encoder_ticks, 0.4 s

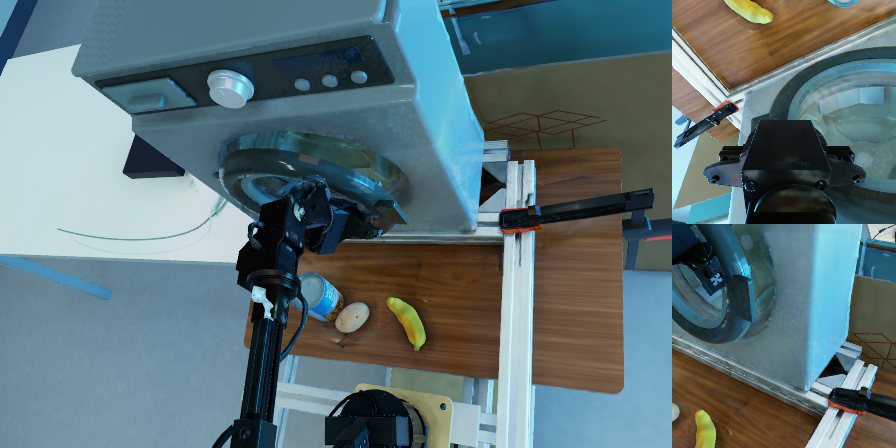R joints 10 -23 33 -7 61 -144, 243 25 248, 38 -3 -92, 37 92 13, 23. Camera 7 -250 812, 33 45 -83, 18 -90 -41
2162,1781,2420,1969,2737,407,23

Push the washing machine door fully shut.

2132,1805,2402,1986,2711,352,24
